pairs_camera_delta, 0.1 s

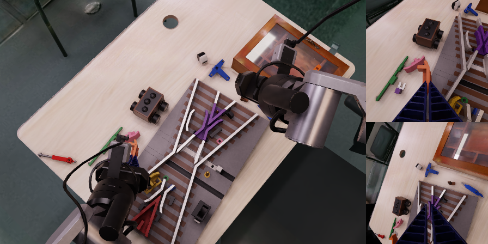R 144 -80 913, -25 -27 93, 87 36 33, 10. L -124 88 971, 14 -48 87, 98 17 -7, 6. Camera 1024, 0 -34 -94

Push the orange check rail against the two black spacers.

R: position x=+0 y=+0 z=+0 grip=+1 | L: position x=+19 y=+18 z=-7 rotation rx=-0.4 ry=+0.2 rz=+1.2 grip=-6
